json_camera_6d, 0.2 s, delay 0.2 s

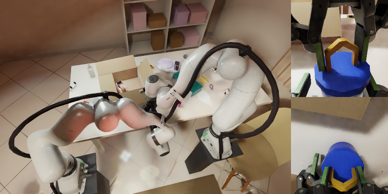R 44 99 1176, 0 60 80, 87 -40 29, 45. L 36 124 1213, -25 -68 69, 97 -21 15, 86. Camera 1084, 0 -59 -81
{"right": {"position": [0.044, 0.099, 1.176], "rotation": [-0.491, -0.699, 0.519, 0.871, -0.396, 0.290], "gripper": 0.045}, "left": {"position": [0.036, 0.124, 1.213], "rotation": [-0.044, -0.705, -0.708, 0.967, -0.207, 0.146], "gripper": 0.086}}

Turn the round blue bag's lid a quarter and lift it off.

{"right": {"position": [0.043, 0.098, 1.176], "rotation": [-0.491, -0.700, 0.519, 0.871, -0.396, 0.291], "gripper": 0.005}, "left": {"position": [0.043, 0.127, 1.219], "rotation": [-0.032, -0.713, -0.701, 0.973, -0.181, 0.140], "gripper": 0.086}}
